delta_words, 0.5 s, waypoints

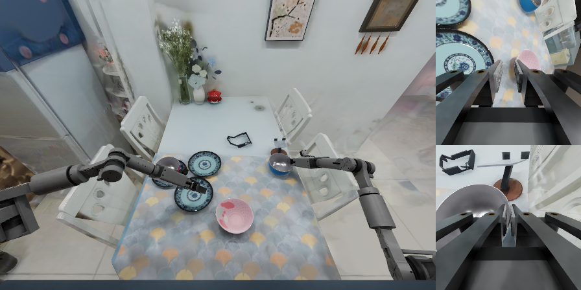R 374 685 592, -16 72 67, 98 8 15, 5. L -72 606 376, 68 73 10, 67 -56 -49, 20. Base. Camera 743, 0 69 72, 100 1 0

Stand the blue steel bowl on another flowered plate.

R left 59 up 41 away 9 ccw 3 close 5 L right 0 open 2 B500500499
